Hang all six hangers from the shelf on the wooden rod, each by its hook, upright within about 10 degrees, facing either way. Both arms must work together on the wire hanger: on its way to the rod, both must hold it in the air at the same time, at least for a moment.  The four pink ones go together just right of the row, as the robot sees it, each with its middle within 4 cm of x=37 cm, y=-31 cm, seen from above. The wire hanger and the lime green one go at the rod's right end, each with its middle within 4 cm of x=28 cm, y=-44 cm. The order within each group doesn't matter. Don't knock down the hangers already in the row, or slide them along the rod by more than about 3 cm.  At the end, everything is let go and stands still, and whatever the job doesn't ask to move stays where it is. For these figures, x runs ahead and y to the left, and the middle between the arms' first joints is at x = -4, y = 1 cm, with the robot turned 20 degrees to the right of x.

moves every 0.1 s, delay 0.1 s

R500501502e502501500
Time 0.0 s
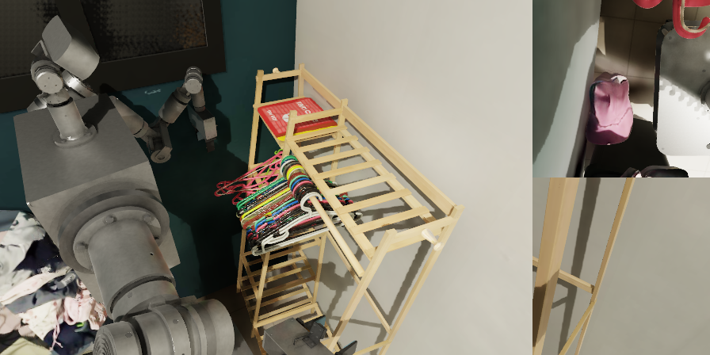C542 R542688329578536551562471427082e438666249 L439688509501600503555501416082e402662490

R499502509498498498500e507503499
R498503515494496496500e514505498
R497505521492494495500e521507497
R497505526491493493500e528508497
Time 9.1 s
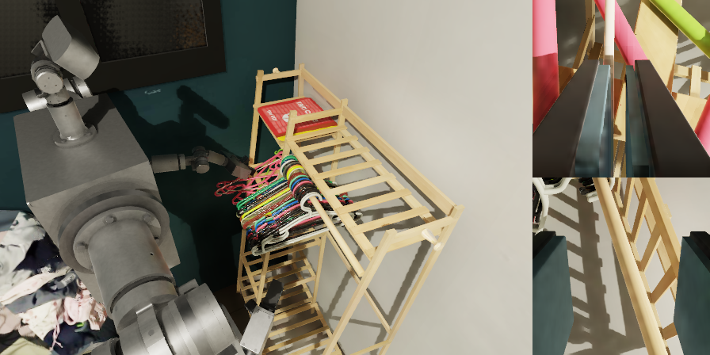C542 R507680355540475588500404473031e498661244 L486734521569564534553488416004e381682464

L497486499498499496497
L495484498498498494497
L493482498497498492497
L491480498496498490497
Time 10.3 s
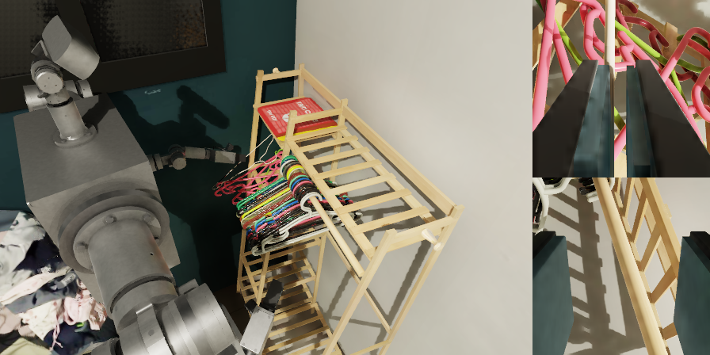C542 R507680355540475588500404473031e498661244 L477712518586537534549455425004e362685458

hold
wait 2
L499499495499500498497e496500496
L494498480497501494497e484501490
L487498459493502490497e469500482
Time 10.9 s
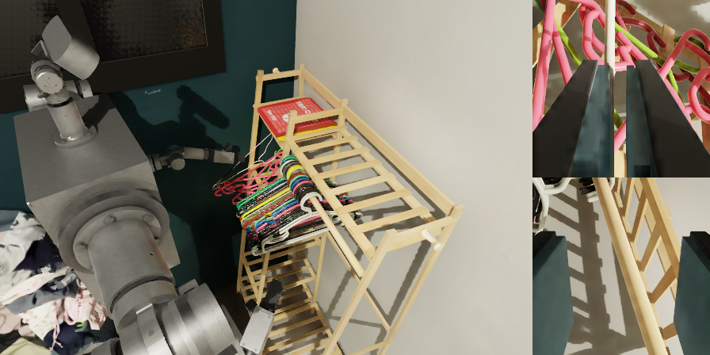C542 R507680355540475588500404473031e498661244 L476711516588535533547452426004e358685456

L480494441489503486497e457497476
L473488428484505483497e449492473
L468482423481507483497e447487472
L466476426479506483497e450483473
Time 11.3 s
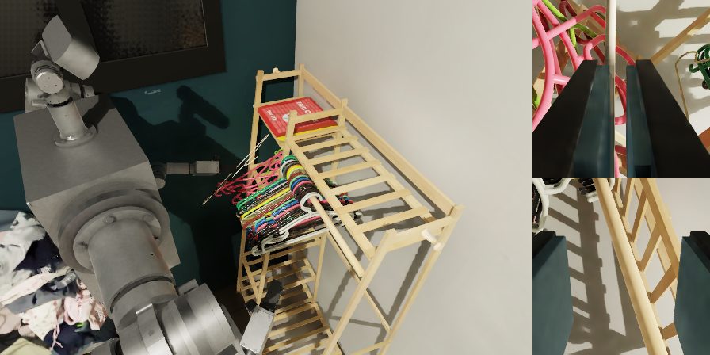C542 R507680355540475588500404473031e498661244 L468705490596518523529430435004e341683447

L466472434479506484497e456481475
L471475449483505488497e466482480
L481484470490503493497e479488488
L493494489496501497497e492495496
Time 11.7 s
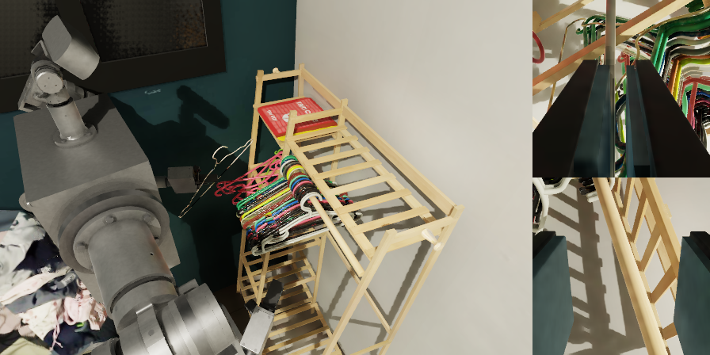C542 R507680355540475588500404473031e498661244 L454693464599501512506410457004e325676438

L499500498
hold
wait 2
L515484479501502493497e512505492
L545441431504508477497e539515474
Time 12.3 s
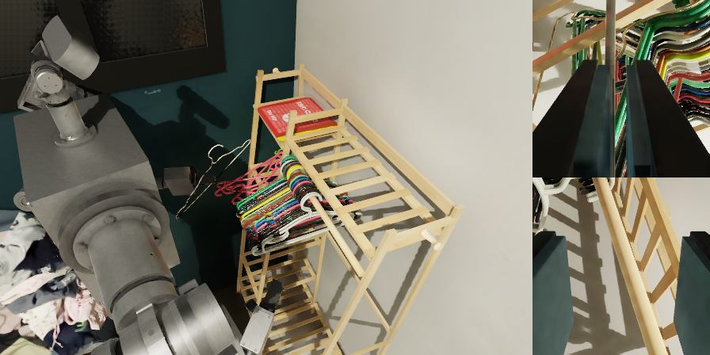C542 R507680355540475588500404473031e498661244 L455692462599499511503410457004e325676435

L557399396505512464497e561517462
L538408415504510469497e552511470
L515456463502505485497e525504487
L503494494
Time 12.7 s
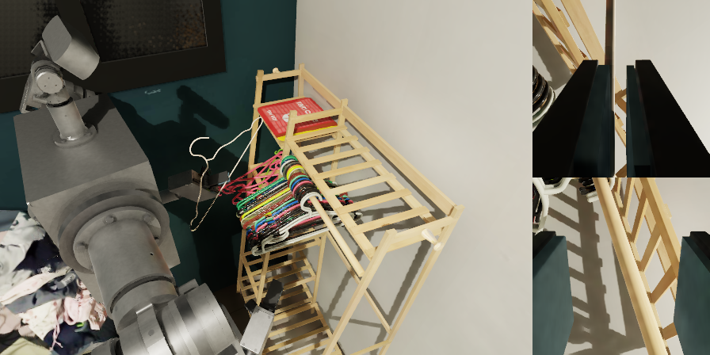C542 R507680355540475588500404473031e498661244 L472658429591458497462420454004e343681425

hold
hold
hold
R492503509500499497500e499507508
R469510531501494490500e499522530
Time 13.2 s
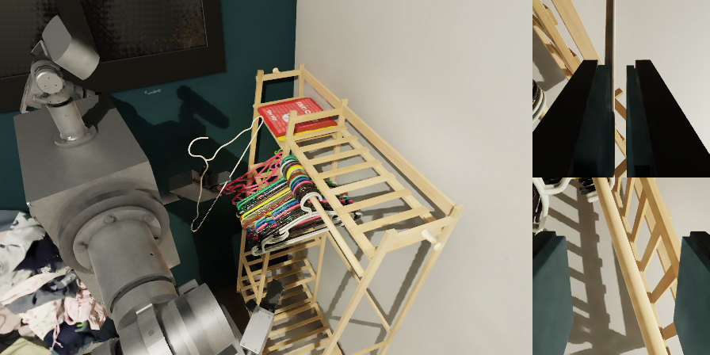C542 R506680357539475589498404473031e498664250 L473658428590457496461421453004e344681424

R441513556503487481500e500534556
R419509572505482473500e501535577
R413502569508481470500e501527583
R422498554509483473500e499516574
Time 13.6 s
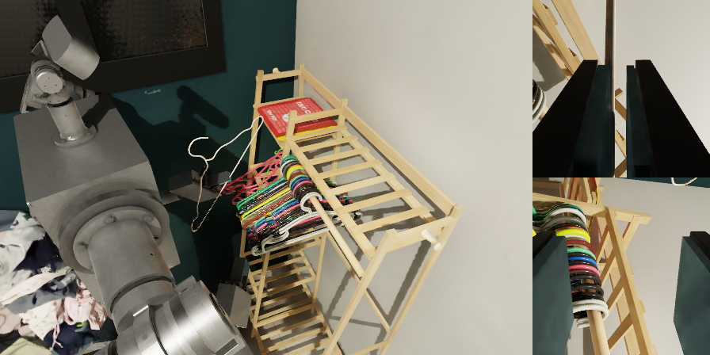C542 R474685383504460592470412463031e498674271 L473658428590457496461421453004e344681424

R449496533507489482500e499506549
R481496513503496494500e499502519
R497499503
hold
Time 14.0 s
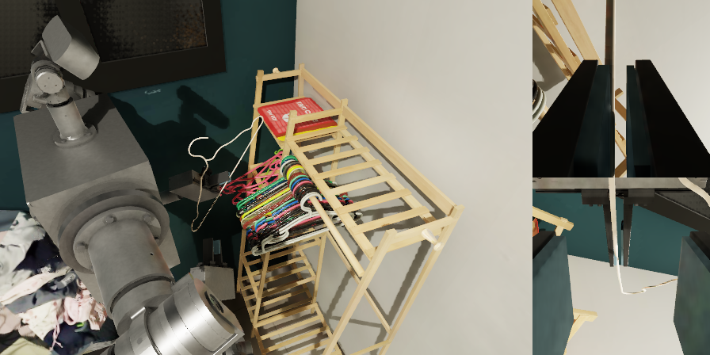C542 R461684392489455589461420455031e497678289 L473658428590457496461421453004e344681424

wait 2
R496494521500500499500e498501515
R488481558501498497500e495500543
R485474563502497497500e494498548
R492483532e497498525
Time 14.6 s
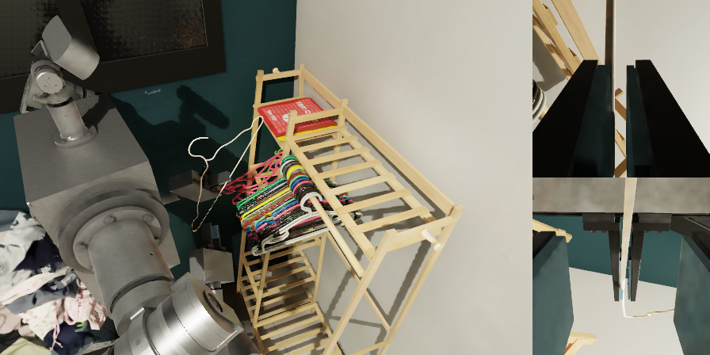C542 R458679406486455588459421454031e497678296 L473658428590457496461421453004e344681424

R499495507
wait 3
R499500500
R498501501499501501500
R498501502
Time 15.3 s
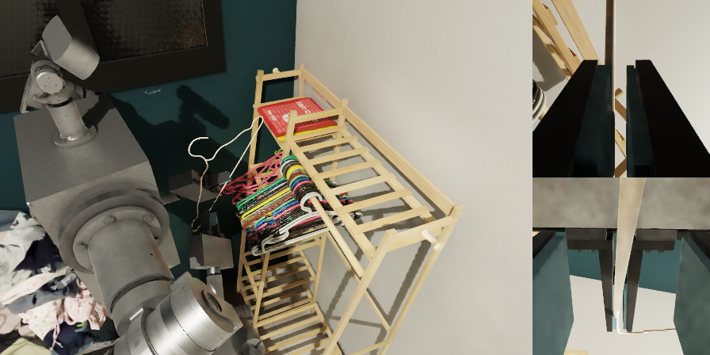C542 R457677411486455588459421454031e496677302 L473658428590457496461421453004e344681424

R498500502499500501500
R498500502
R498500502
R499500501499500500470
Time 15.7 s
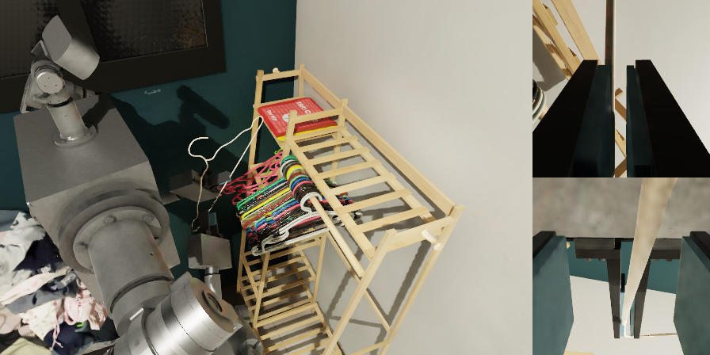C542 R456677412486456589460421454031e495678302 L473658428590457496461421453004e344681424

R500500500499500500470
R500500500500500500485
hold
hold
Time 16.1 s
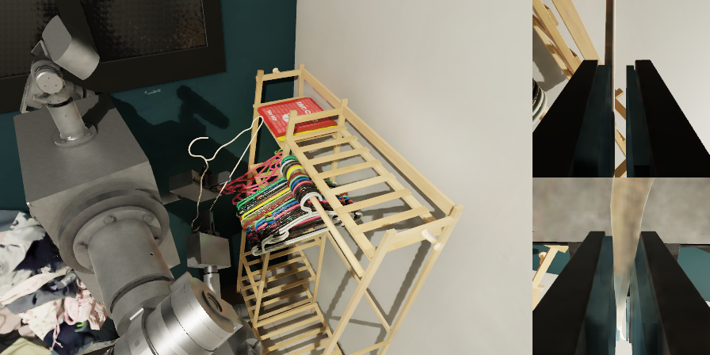C542 R455677412486456589459421455004e495678302 L473658428590457496461421453004e344681424

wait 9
L500500500500499500538
L500500500500499500538
L500500500500500501527
L500500500500500501508
hold
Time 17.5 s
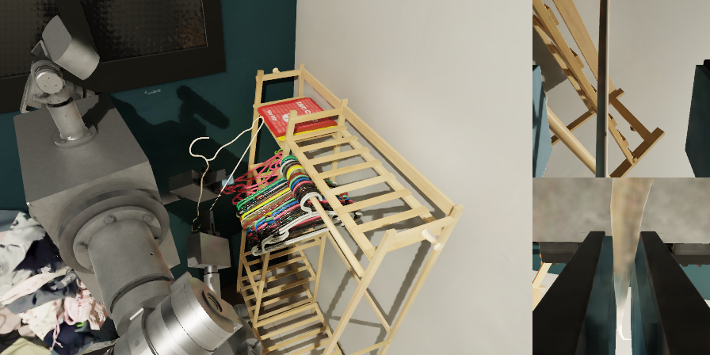C542 R455677412486456589460420455004e495678301 L473658428591458497461421453041e344681424

hold
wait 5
R504511487499501502498e499502489
R513538452496503506498e494506461
R516563408491503510498e489505430
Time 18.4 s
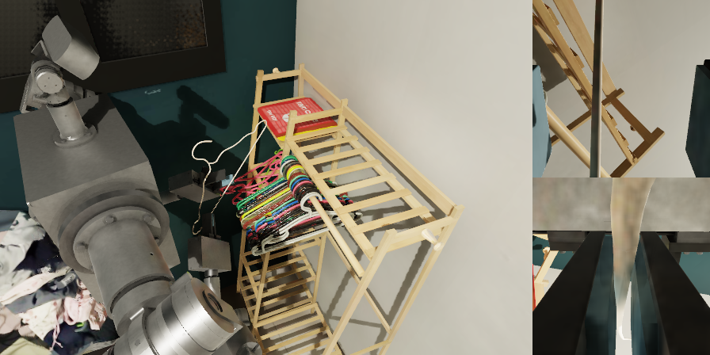C542 R457681407489457589461419456004e494678296 L473658428591458497461420453041e344681424

R508570372488502512498e485497410
R498557359487500512498e483486409
R490535373488498511498e486479424
R492516418492499507498e493482454
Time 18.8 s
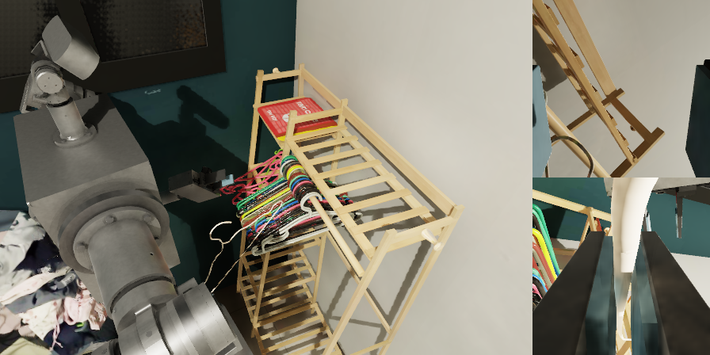C542 R458707348496472596478407472004e489676263 L473658428591458497461420453041e344681424

R496505467497499503498e497493483
R499501494
hold
hold
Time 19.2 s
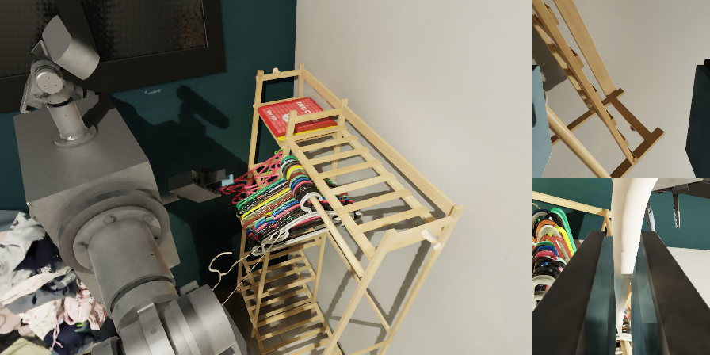C542 R457707340496474597481405474004e487672255 L473658428591458497461420453041e344681424

hold
R517506509499504499498e501501503
R562518527496513498498e507503511
R612523541496523498498e513505520
R638516539498529500498e515506525
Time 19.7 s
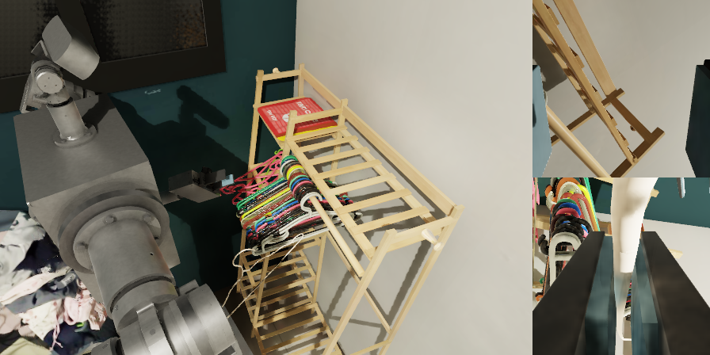C542 R476713348509478597476405481004e489673257 L473658428591458497461420453041e344681424

R630505526500528502498e514504523
R586498512502519502498e509502515
R531498504501507501498e503501506
R504499501
